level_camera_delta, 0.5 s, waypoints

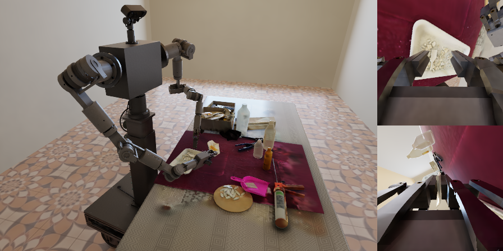R 160 815 1274, 61 21 77, -43 90 8, 6. L 42 831 1393, -11 81 -58, -10 -59 -80, 44. Base. Camera 910, 0 44 90, 100 0 0

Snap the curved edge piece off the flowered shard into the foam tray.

R501498500500500499494 L547448500513438517501 B500500500
